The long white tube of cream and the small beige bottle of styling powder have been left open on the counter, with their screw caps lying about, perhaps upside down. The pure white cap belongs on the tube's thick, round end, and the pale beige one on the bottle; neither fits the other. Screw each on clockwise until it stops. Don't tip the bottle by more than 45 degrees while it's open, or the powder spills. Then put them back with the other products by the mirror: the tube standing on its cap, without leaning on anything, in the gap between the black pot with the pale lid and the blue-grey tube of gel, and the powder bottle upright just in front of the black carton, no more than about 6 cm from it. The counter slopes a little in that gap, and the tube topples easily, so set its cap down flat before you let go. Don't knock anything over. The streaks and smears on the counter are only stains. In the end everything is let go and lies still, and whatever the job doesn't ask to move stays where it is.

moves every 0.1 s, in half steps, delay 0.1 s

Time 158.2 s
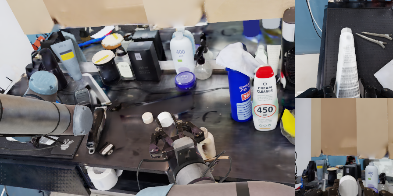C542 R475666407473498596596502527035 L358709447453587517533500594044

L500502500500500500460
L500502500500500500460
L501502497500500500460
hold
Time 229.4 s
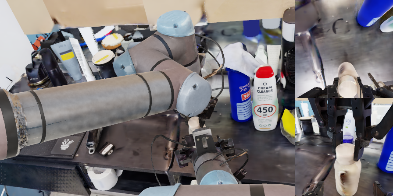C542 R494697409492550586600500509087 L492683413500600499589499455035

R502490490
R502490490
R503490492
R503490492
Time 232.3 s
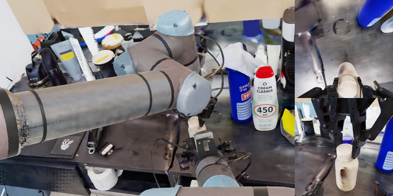C542 R495695405492550586600500509087 L492683414500600499589499455035

L470492667496492502490
L450492707494490501490
L424496736494488501490
L434498690494490501490
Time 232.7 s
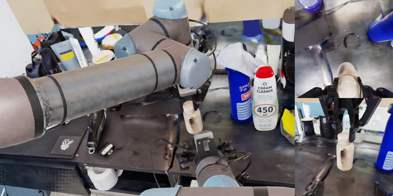C542 R495695405492550586600500509087 L489682432499600498591499458035

L412504699494488501490
L388508705493488499490
L361514717493486499490
L382512672495488498490
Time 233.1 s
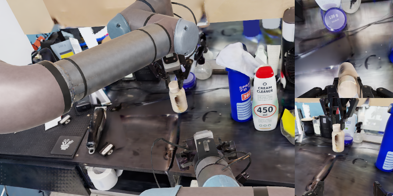C542 R495695405492550586600500509087 L479682457499600495593499462035

L368516666495488498490
L361520654495490498490
L354522644495490498490
L363522626495492498490
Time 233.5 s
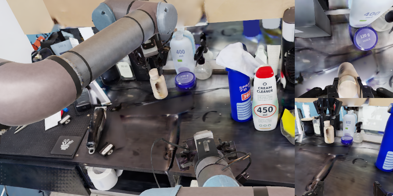C542 R495695405492550586600500509087 L463684478500600492594497467035

L389518594496492497490
L424512562
L455508535
L476504519
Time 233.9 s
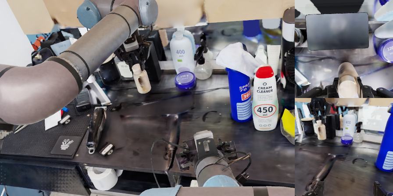C542 R495695405492550586600500509087 L449687490501600491595496470035

L489502508
L496500505
hold
hold
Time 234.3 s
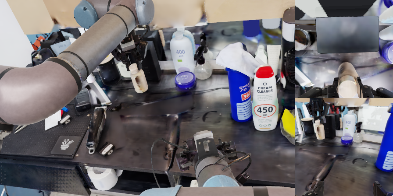C542 R495695405492550586600500509087 L447687492502600490596496471035

hold
hold
L500508509
L502516517
L502522526
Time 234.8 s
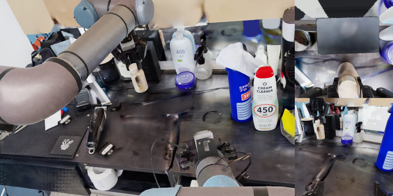C542 R495695405492550586600500509087 L447687493502600490596495471035

L503526532
L502528526
L502528517
L501526511
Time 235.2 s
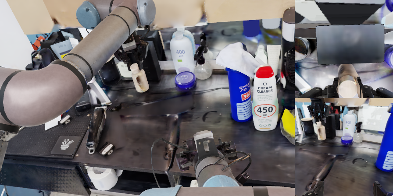C542 R495695405492550586600500509087 L448690496502600490596495471035

L500522504
L502518504
L501514502
L500512500
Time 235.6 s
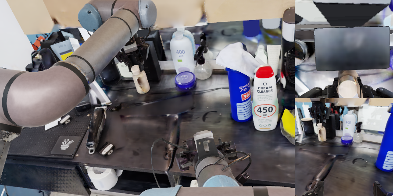C542 R495695405492550586600500509087 L448692497502600491596495471035

L499510498
L499510498498500501520
L498510496498502501520
L498508496498502501520
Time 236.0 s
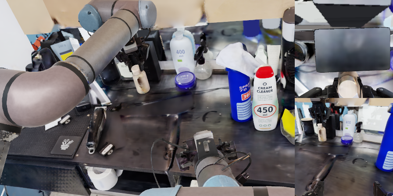C542 R495695405492550586600500509087 L448692497502600491596495471035

L500508496498500501520
L500508496498500501520
L501502497498500501507
L499502498
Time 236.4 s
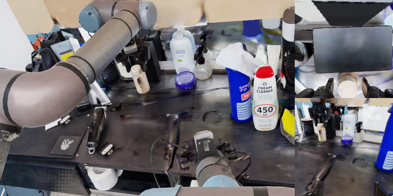C542 R495695405492550586600500509087 L448693497502600490595495470054

hold
hold
hold
hold
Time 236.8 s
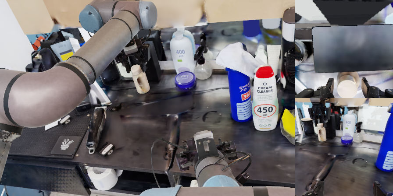C542 R495695405492550586600500509087 L447694496501599489595496470054

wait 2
L500488500
L501476497
L500464496
L500456496
L500456496
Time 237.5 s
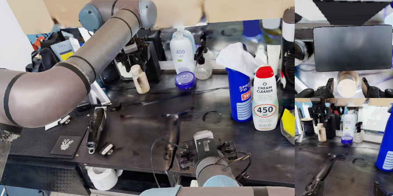C542 R495695405492550586600500509087 L447692496501599489595496470054

L502454495
L501454493
L502450490
L501448488
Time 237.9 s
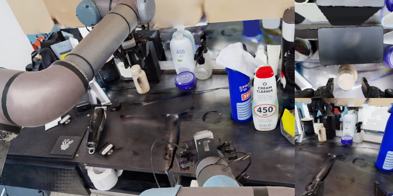C542 R495695405492550586600500509087 L447688496501599489595496470054

L501446488
L500446487
L500444487
L501450488
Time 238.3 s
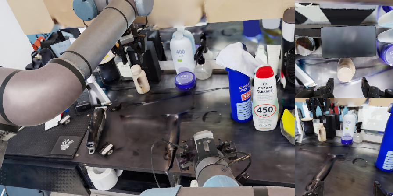C542 R495695405492550586600500509087 L447682494501599489595496470054

L500460491
L502472495
L501482497
L502488499
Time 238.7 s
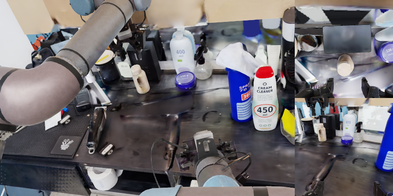C542 R495695405492550586600500509087 L447678493501599489595496470054

L502492499
L502492499
L502494499
L502496499
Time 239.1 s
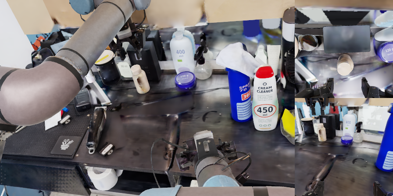C542 R495695405492550586600500509087 L447677493501599489595496470054

hold
hold
hold
hold
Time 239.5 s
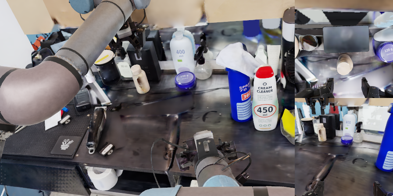C542 R495695405492550586600500509087 L447676493501599490595496470054

hold
hold
hold
hold
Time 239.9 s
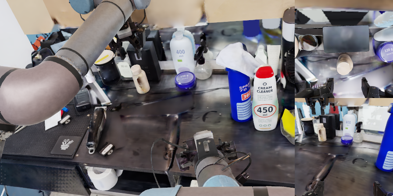C542 R495695405492550586600500509087 L447676493501599490595496470054

hold
hold
hold
hold
